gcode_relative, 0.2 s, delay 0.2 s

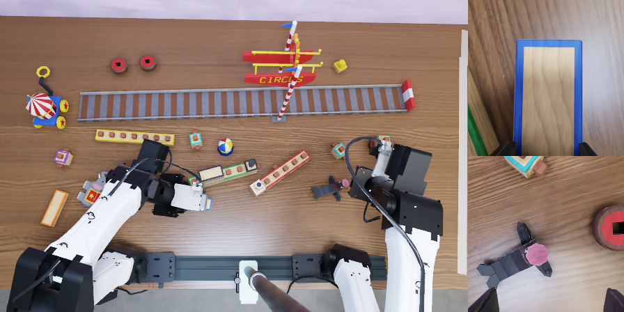R 200 -304 169, 41 -11 -91, -27 -96 -1, 48. L 166 117 64, -5 -49 -87, -99 15 -3, 31. Camera 40 21 912, 28 -2 -96, 0 -100 2

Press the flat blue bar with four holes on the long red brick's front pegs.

T1 G91 G1 X-2.8 Y-8.2 Z-0.7 A0.0 B0.1 C-2.6 S47.3
T2 G91 G1 X4.1 Y-18.6 Z22.2 A-0.2 B-0.5 C2.4 S0.0
